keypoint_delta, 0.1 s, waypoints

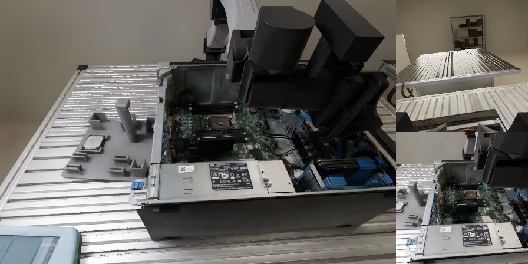R 265 207 238, 100 0 -4, -4 9 -100, 45. Camera 451, 1 73 69, 100 -2 0

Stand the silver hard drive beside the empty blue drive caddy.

R489464530504502488494499480
